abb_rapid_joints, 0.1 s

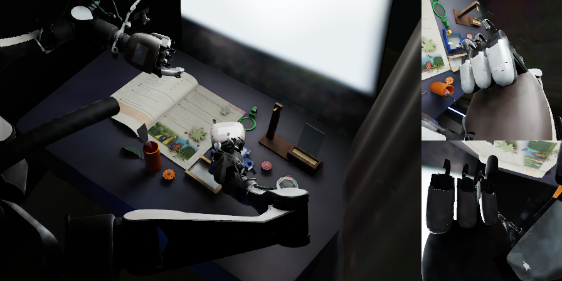R joints -42 -77 66 29 39 -94, 441 -28 58, -9 55 -83, -86 -46 -21, 74, tips 19 118 76, 21 19 85, 9 71 10, 26 66 -2, 39 65 -17. L joints 6 -43 74 102 -60 34, 496 187 263, 34 -11 -94, 0 -99 12, 88, tips 34 -121 79, 29 -6 84, 25 -66 19, 40 -65 2, 52 -63 -12. Camera -208 -462 1119, 51 36 -79, 58 -82 0
T_ROB_R: MoveAbsJ [-42.0,-77.0,65.6,28.8,38.7,-94.4], vmax, fine, tool0;
T_ROB_R: g_MoveTo 74.1;
T_ROB_R: Set_thumb [18.8,118.1,76.1];
T_ROB_R: Set_index [20.6,18.6,84.9];
T_ROB_R: Set_middle [9.2,71.0,9.9];
T_ROB_R: Set_ring [25.7,65.6,-2.2];
T_ROB_R: Set_little [39.0,65.4,-17.2];
T_ROB_L: MoveAbsJ [5.8,-42.7,74.1,101.6,-60.4,34.3], vmax, fine, tool0;
T_ROB_L: g_MoveTo 87.6;
T_ROB_L: Set_thumb [33.5,-121.1,79.2];
T_ROB_L: Set_index [29.4,-5.7,84.3];
T_ROB_L: Set_middle [25.4,-66.2,18.8];
T_ROB_L: Set_ring [39.5,-65.0,2.1];
T_ROB_L: Set_little [52.3,-62.8,-11.8];

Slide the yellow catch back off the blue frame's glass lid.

T_ROB_R: MoveAbsJ [-38.2,-77.8,72.6,13.8,29.4,-83.3], vmax, fine, tool0;
T_ROB_R: g_MoveTo 63.6;
T_ROB_R: Set_thumb [19.3,115.1,76.1];
T_ROB_R: Set_index [21.1,21.4,84.7];
T_ROB_L: g_MoveTo 93.7;
T_ROB_L: Set_thumb [33.6,-120.8,79.2];
T_ROB_L: Set_index [29.6,-6.1,84.3];
